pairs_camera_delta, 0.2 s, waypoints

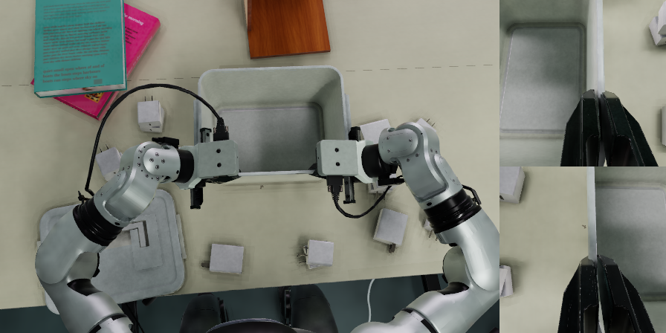R 106 7 812, -70 13 70, -4 -99 15, 3. L -24 11 808, 70 10 70, 5 98 -20, 3. Camera 918, 0 -28 -96

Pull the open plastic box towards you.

R: position x=+2 y=+32 z=-9 rotation rx=-3.0 ry=-0.2 rz=+0.1 grip=-3 | L: position x=+3 y=+34 z=-8 rotation rx=-1.1 ry=+0.3 rz=+0.2 grip=-3
